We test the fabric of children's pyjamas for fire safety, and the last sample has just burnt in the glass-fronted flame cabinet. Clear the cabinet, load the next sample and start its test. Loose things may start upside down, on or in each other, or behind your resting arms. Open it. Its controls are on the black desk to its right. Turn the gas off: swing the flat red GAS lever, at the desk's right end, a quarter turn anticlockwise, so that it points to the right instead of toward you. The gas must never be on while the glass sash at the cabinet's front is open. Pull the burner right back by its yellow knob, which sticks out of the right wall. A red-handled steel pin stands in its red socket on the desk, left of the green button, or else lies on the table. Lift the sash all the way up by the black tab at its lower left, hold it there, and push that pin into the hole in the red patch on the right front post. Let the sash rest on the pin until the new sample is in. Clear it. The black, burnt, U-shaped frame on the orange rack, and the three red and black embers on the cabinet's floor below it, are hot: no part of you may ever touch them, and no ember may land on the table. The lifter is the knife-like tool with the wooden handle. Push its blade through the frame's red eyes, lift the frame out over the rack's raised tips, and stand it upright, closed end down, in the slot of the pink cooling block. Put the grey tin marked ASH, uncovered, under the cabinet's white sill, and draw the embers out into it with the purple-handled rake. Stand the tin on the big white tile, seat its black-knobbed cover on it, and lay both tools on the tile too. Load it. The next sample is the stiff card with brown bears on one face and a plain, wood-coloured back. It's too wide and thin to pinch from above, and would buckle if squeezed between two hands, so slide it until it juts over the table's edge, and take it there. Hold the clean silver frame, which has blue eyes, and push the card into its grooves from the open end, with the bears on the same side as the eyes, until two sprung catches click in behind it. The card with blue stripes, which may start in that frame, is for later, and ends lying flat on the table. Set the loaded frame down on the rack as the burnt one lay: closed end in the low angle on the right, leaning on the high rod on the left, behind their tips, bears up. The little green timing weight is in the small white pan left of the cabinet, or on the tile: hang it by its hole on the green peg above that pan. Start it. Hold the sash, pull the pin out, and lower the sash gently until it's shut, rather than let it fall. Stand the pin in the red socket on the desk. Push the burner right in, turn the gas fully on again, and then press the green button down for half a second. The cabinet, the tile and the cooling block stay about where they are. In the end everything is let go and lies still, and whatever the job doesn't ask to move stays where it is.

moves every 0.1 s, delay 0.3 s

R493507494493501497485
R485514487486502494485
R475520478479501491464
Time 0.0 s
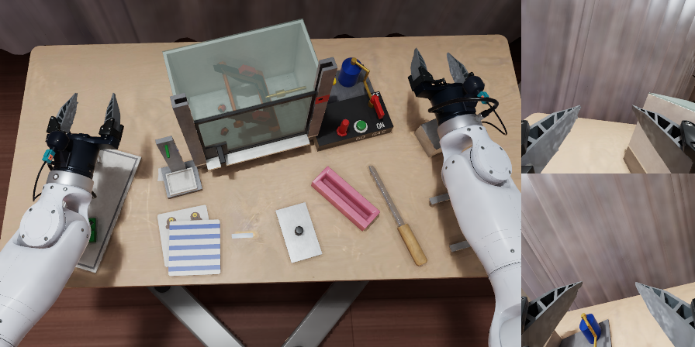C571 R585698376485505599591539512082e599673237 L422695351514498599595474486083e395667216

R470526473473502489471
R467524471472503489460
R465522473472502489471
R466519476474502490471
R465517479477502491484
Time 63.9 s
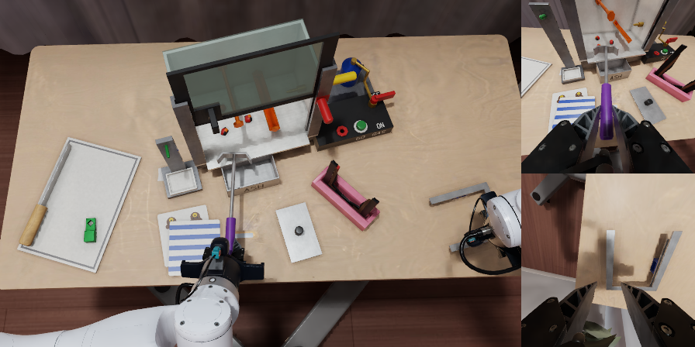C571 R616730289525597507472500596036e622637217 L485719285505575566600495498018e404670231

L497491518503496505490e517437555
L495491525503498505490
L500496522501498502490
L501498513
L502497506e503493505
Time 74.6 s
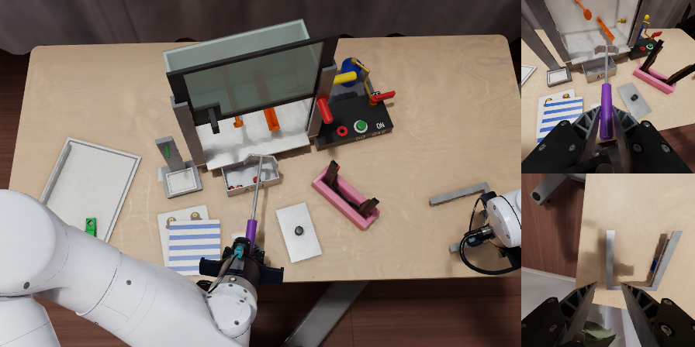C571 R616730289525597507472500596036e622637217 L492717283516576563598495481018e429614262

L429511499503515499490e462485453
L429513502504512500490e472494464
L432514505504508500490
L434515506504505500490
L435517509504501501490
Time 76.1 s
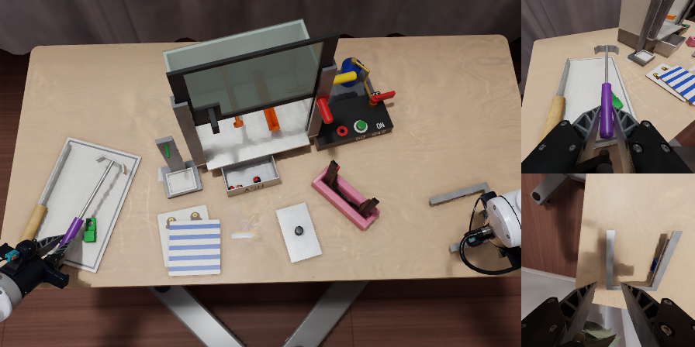C571 R616730289525597507472500596036e622637217 L399734291529568568592500461018e389616225

L496521502
L499519498
L498514497
L499507499500499500514
L500503499500500500511
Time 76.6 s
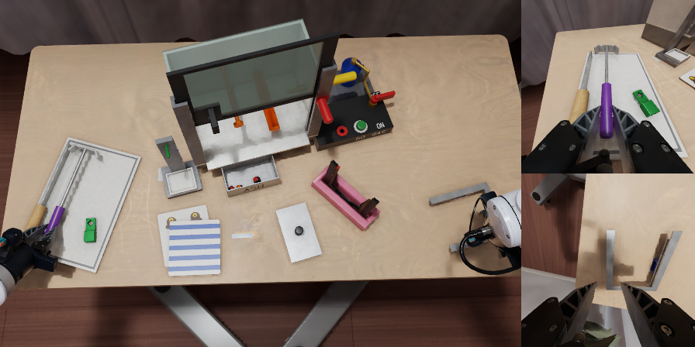C571 R616730289525597507472500596036e622637217 L390741297521568570596500471018e388623225

L500501499500500500508
hold
hold
hold
hold
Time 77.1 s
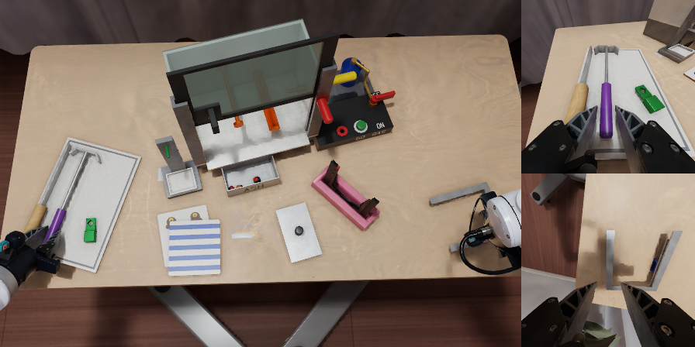C571 R616730289525597507472500596036e622637217 L390744296520568571596500472028e388625226

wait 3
L499485497
L499470495
L515468502500496499500
L533475507500494499500
L554483511500493499500
L562490513498491500500
L570491513496492499500
L571492512495493498500
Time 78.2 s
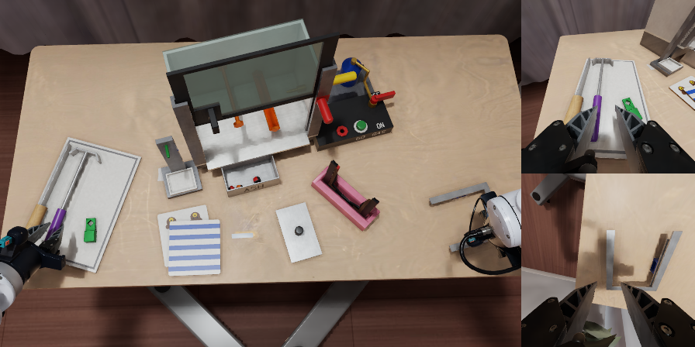C571 R616730289525597507472500596036e622637217 L397733297515568571598500479028e389615224

L570493512495492498494
L570493512494492499494
L572494512494493499500
L572494513494493499500e531512537
L571496512493493499500e535515536
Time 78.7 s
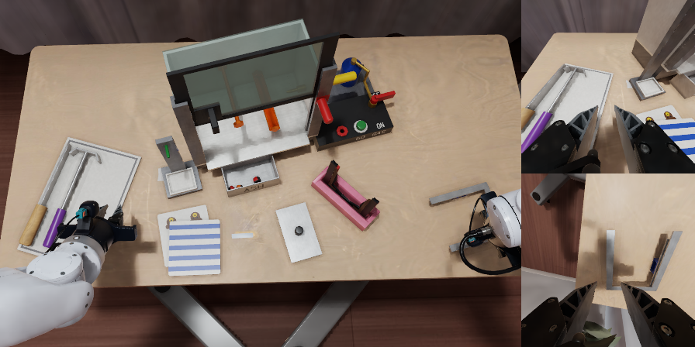C571 R616730289525597507472500596036e622637217 L428729305501574567600499499024e397613237

L570497514494492499500
L569498515494492499500
L568500514495493499500
L554501512496495499500
L541502508497496499500
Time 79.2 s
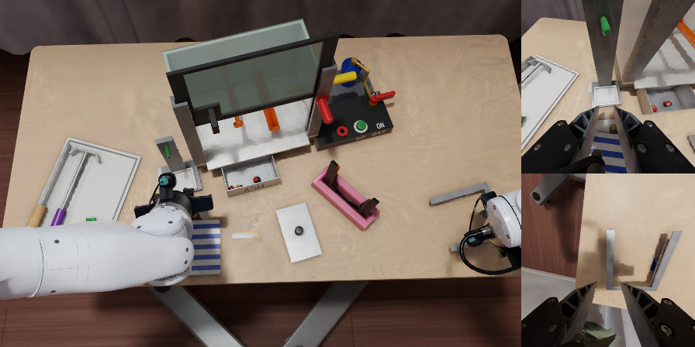C571 R616730289525597507472500596036e622637217 L461727313490582557598499517023e414618256

L519501505
L508501501e503507502
Le498506500
hold
hold
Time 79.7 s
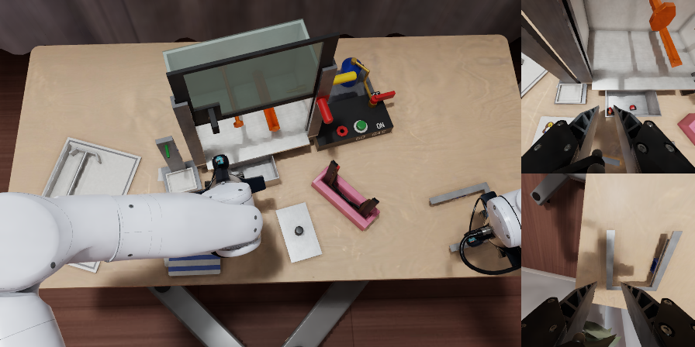C571 R616730289525597507472500596036e622637217 L481727318487585551597499525023e430623266

hold
L498508504500500501495
L498516507500500501495
L498521506
L498522505
L498520505
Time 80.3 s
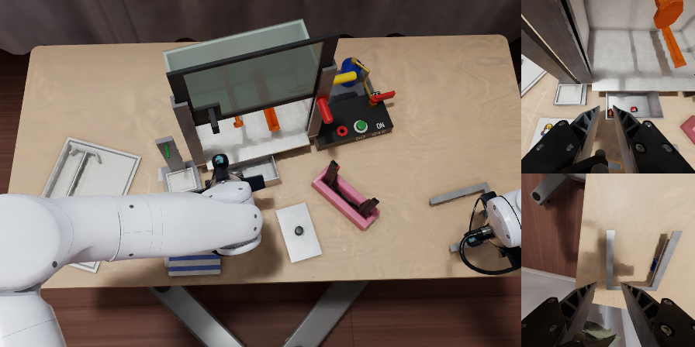C571 R616730289525597507472500596036e622637217 L481729319487585551597500526020e430626266

L499518504
L500510502500500500481
L500504499500500500481
L501501500500500500495
hold
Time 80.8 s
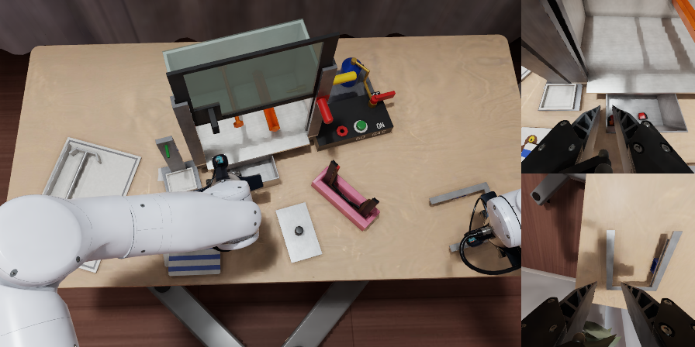C571 R616730289525597507472500596036e622637217 L480738322486585551597500526012e433631267

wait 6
L501498493
L503496487
L504491483
L504485484
L500478484501499500498
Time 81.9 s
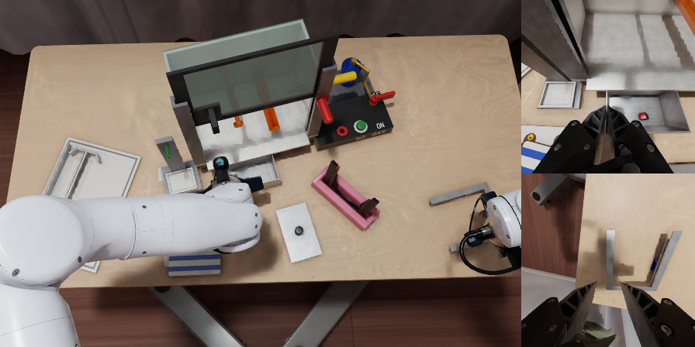C571 R616730289525597507472500596036e622637217 L481738320486585551597500526003e433631267

L498472485501498500498
L482479475501493500498
L469489465501489499498
L458497460500487500498e468500487
L454497464500486500498e466501484
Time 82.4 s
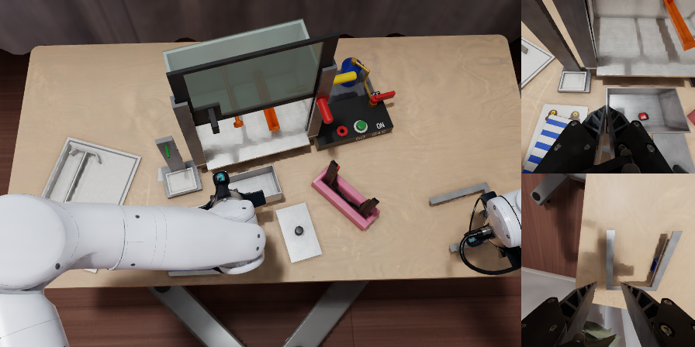C571 R616730289525597507472500596036e622637217 L480730310484585550596501529003e429626265

L449497471499483499498
L445495478500481500498
L443494494501478500498
L443495504500477500498
L444495519501476500498
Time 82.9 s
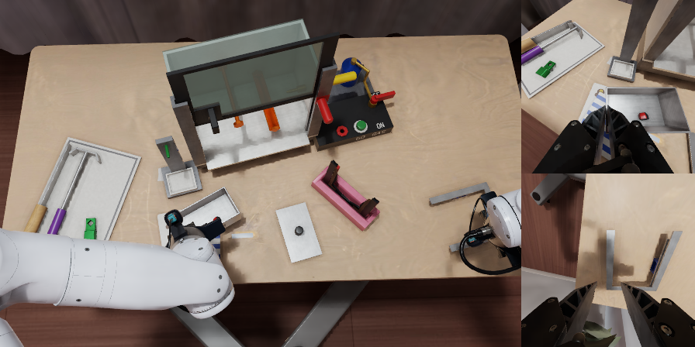C571 R616730289525597507472500596036e622637217 L458728292471585544584500554003e414625258

L446496527501475500498e480507482
L449498534502474500498e488512490
L451503535501473500498
L462508529501479500498
L472510524501484500498
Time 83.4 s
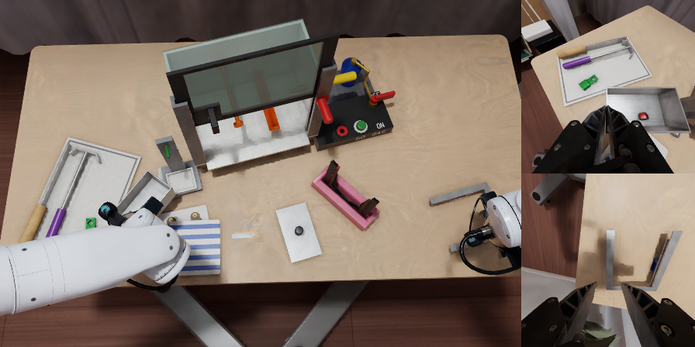C571 R616730289525597507472500596036e622637217 L429727296455585528554501584003e402625248

L487517512500491500498
L496520507e503522502
L502518500e500521499
L501514499
L500506500500500500516
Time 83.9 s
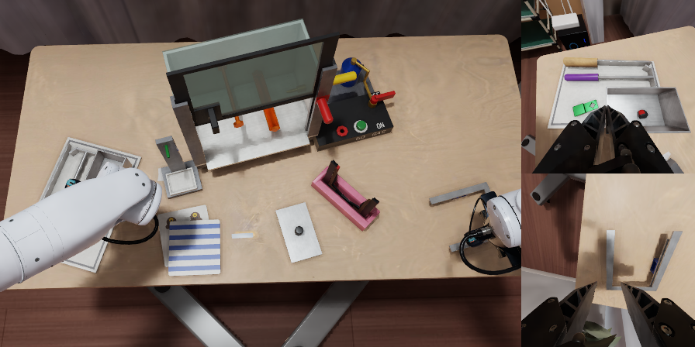C571 R616730289525597507472500596036e622637217 L414733307449584515528500596003e403632249

L500501501500500500516
L500500500500500500511
hold
hold
hold
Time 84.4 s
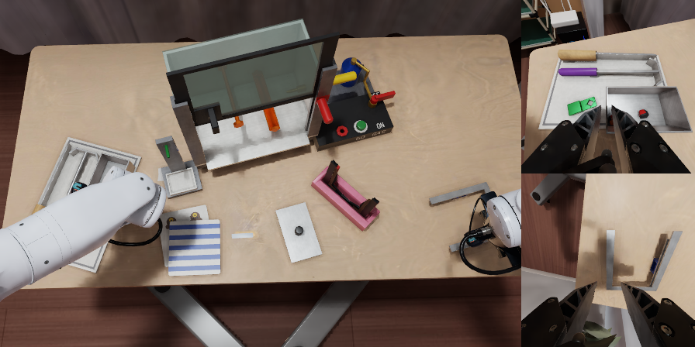C571 R616730289525597507472500596036e622637217 L414737307449585514528500596016e404636249

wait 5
L500485500
L501469501
L517463500502509500500
L533464497502518500500
L549471491501524500506
L556475490503528501506
L562482487502531501507
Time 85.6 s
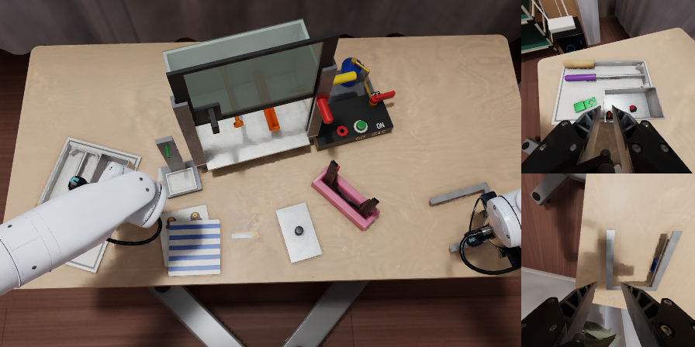C571 R616730289525597507472500596036e622637217 L419726306450584520536499593017e402631248

L563486487502531501500
L564490488503531501506
L565494487502532501500e523487517
L565500486502532501506e526490518
L563503487503532501500
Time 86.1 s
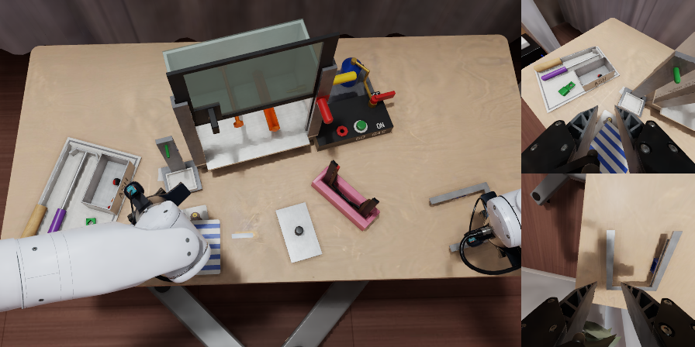C571 R616730289525597507472500596036e622637217 L449715303466582546577497563027e406624251

L563510485502532501506
L562514484501531502500
L561519484501530502500
L560522486502529501500
L556527486502528502500
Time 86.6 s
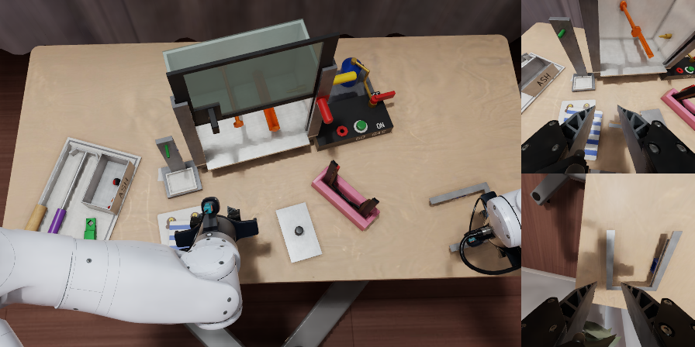C571 R616730289525597507472500596036e622637217 L483716298497579562599496509036e419622260

L553530487502527502500e531523510
L540526490501520501500e522522506
L529522491500514501500
L515511496500507501500
L503504498
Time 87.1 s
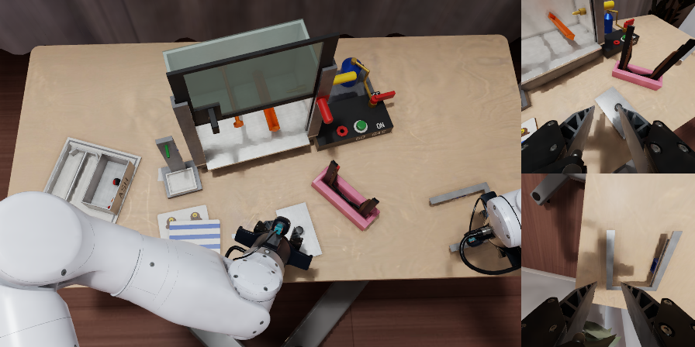C571 R616730289525597507472500596036e622637217 L513728293527576559591499459037e434628267

hold
hold
L501510503
L502519506
L502523506
L503523506500501500500
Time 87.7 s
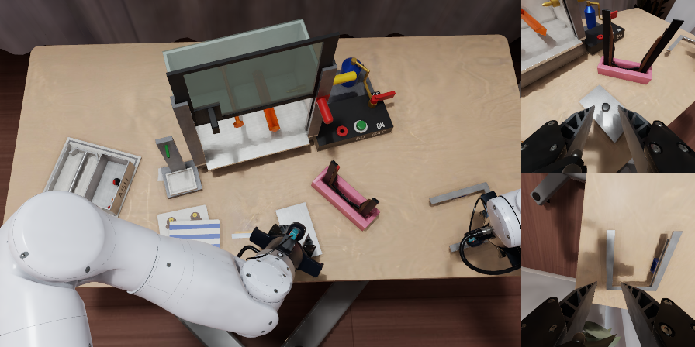C571 R616730289525597507472500596036e622637217 L519732293532577556587500451037e439632269

L504520506
L503517506
L502510502500500500463
L500504500500500501463
L500501499500500500478
